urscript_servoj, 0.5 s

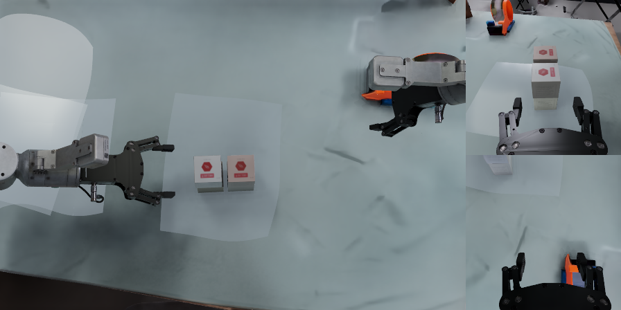R joints 72 53 -102 -69 36 -3 52, 468 -250 139, 11 56 -82, 99 -7 8, 68. L joints -40 36 82 -47 -53 -36 -64, 388 92 89, -1 -96 -29, -100 1 0, 68. Camera 134 -2 1213, 24 -1 -97, -5 -100 0
servoj([1.2532, 0.9236, -1.7822, -1.2016, 0.6299, -0.0588, 0.9000]) # right
rq_move(4) # right
servoj([-0.7047, 0.6233, 1.4312, -0.8126, -0.9184, -0.6265, -1.1098]) # left
rq_move(4) # left

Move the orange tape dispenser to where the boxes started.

servoj([1.3217, 0.8714, -1.7836, -1.1252, 0.4403, 0.1142, 0.9504]) # right
rq_move(0) # right
rq_move(1) # left
